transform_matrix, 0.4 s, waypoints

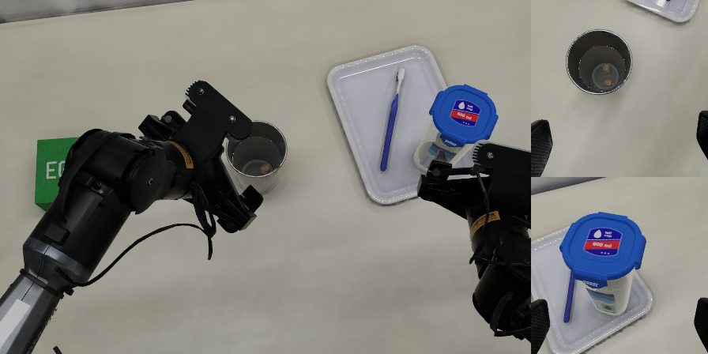R 293 -284 214, 73 -26 -63, -34 -94 -1, 99. L 321 40 246, 26 -35 -90, -80 -60 0, 99. Camera 90 17 914, 31 -4 -95, -13 -99 0
right matrix: 0.589 -0.345 0.731 0.293 -0.226 -0.939 -0.261 -0.284 0.776 -0.011 -0.631 0.214; gripper: 0.099
left matrix: 0.544 -0.797 0.262 0.321 -0.716 -0.603 -0.351 0.040 0.438 0.004 -0.899 0.246; gripper: 0.099

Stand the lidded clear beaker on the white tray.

right matrix: 0.583 -0.241 0.776 0.278 -0.146 -0.971 -0.191 -0.287 0.799 -0.002 -0.601 0.221
left matrix: 0.543 -0.798 0.261 0.321 -0.716 -0.603 -0.351 0.040 0.438 0.004 -0.899 0.246
